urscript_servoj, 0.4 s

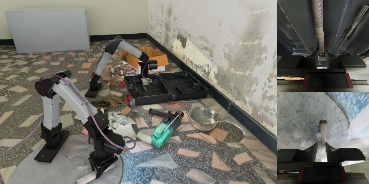R joints -20 106 64 -47 0 -65, 276 -444 30, 2 -1 -100, 70 -71 2, 31. L joints 12 121 90 -58 0 83, 379 428 38, 1 1 -100, -94 -33 -1, 27. Camera 523 -958 729, -12 87 -48, 99 13 0
servoj([-0.3465, 1.8440, 1.1170, -0.8157, -0.0016, -1.1284]) # right
rq_move(165) # right
servoj([0.2128, 2.1164, 1.5693, -1.0155, -0.0060, 1.4479]) # left
rq_move(175) # left

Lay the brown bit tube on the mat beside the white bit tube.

servoj([-0.3428, 1.8479, 1.0790, -0.8025, 0.0026, -1.1331]) # right
rq_move(255) # right
servoj([0.2128, 2.1210, 1.5696, -1.0156, -0.0064, 1.4479]) # left
rq_move(176) # left
